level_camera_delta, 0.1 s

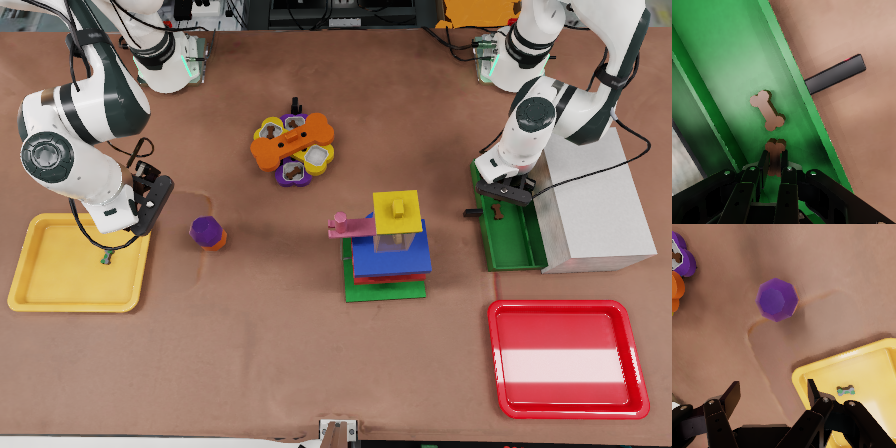R -439 832 368, -7 98 21, -41 16 -90, 79. L 419 1010 472, 14 99 0, -91 13 40, 18. Camera 1039, -2 93 35, 100 2 0

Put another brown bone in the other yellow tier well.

R544502492508469490501 L497452503500499500499
